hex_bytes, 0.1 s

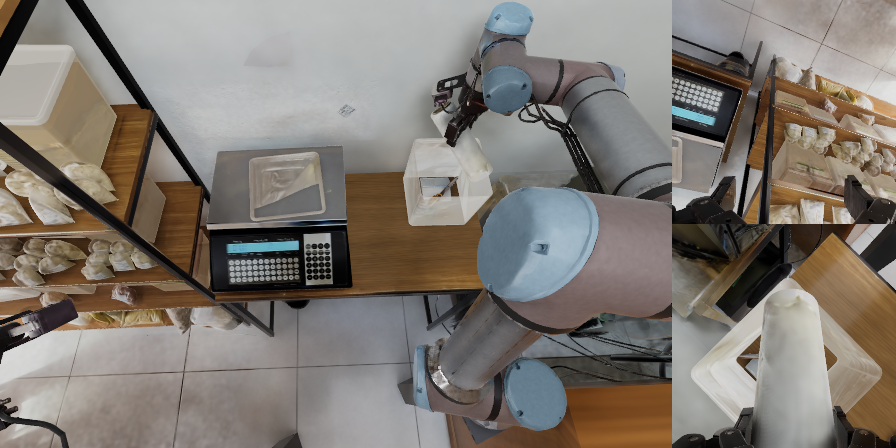R 317 709 590, 1 100 -2, -70 -1 -72, 65. L -410 482 85, -20 88 44, -92 -2 -38, 87. Camera 1018, 0 90 43, 100 0 0

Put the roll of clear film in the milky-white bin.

7FD7FD908800800800B88800800800800800800005
